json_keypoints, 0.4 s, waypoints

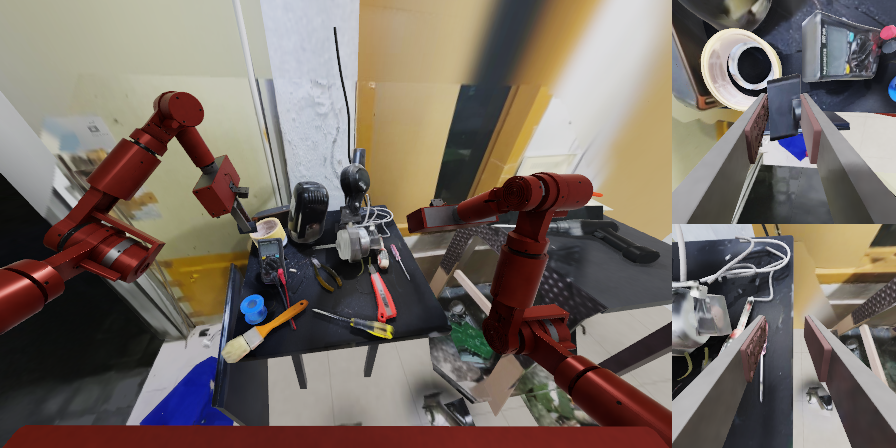R 591 -234 125, 66 11 -74, 16 -99 0, 32. L 606 251 129, 8 -22 -97, -98 -18 -3, 25. Base. Head 0 37. Camera 107 1 513, 79 0 -61, 0 -100 0
{"right": {"points": [512.3, -246.7, 214.6, 587.4, -208.3, 125.3, 595.5, -259.6, 125.1]}, "left": {"points": [596.6, 277.7, 245.2, 583.7, 247.0, 127.8, 627.5, 255.1, 129.3]}, "base": [0.0, 0.0, 0.000], "head": [0.000, 0.648]}

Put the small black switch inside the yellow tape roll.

{"right": {"points": [511.2, -246.2, 213.3, 587.4, -208.0, 124.9, 595.3, -259.8, 124.9]}, "left": {"points": [596.9, 277.1, 245.6, 596.0, 249.2, 128.5, 615.7, 253.1, 129.1]}, "base": [19.7, -4.2, 0.000], "head": [0.000, 0.640]}
